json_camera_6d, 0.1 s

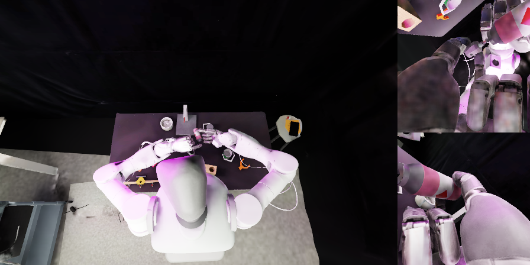R -13 -7 1112, -98 -9 -17, 18 -18 -97, 29, tips -42 -78 194, -40 -121 199, -24 -81 96, -2 -80 90, 17 -88 80. L 2 82 1089, 74 -2 67, 59 -45 -67, 12, tips -39 85 184, -39 113 190, -24 86 93, -4 87 86, 15 92 76. Camera 1267, 2 -36 -93
{"right": {"position": [-0.013, -0.007, 1.112], "rotation": [-0.052, 0.980, -0.190, 0.182, -0.178, -0.967], "gripper": 0.029, "thumb": [-0.042, -0.078, 0.194], "index": [-0.040, -0.121, 0.199], "middle": [-0.024, -0.081, 0.096], "ring": [-0.002, -0.080, 0.090], "little": [0.017, -0.088, 0.080]}, "left": {"position": [0.002, 0.082, 1.089], "rotation": [-0.318, -0.892, 0.320, 0.591, -0.451, -0.669], "gripper": 0.012, "thumb": [-0.039, 0.085, 0.184], "index": [-0.039, 0.113, 0.190], "middle": [-0.024, 0.086, 0.093], "ring": [-0.004, 0.087, 0.086], "little": [0.015, 0.092, 0.076]}}

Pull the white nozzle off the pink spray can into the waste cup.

{"right": {"position": [0.024, -0.002, 1.118], "rotation": [-0.023, 1.000, -0.004, 0.164, 0.000, -0.986], "gripper": 0.000, "thumb": [-0.042, -0.077, 0.194], "index": [-0.040, -0.121, 0.199], "middle": [-0.024, -0.081, 0.096], "ring": [-0.002, -0.080, 0.090], "little": [0.017, -0.088, 0.080]}, "left": {"position": [-0.031, 0.060, 1.117], "rotation": [-0.413, -0.842, 0.346, 0.612, -0.538, -0.580], "gripper": 0.000, "thumb": [-0.040, 0.084, 0.184], "index": [-0.039, 0.112, 0.190], "middle": [-0.024, 0.086, 0.093], "ring": [-0.004, 0.087, 0.086], "little": [0.015, 0.092, 0.076]}}
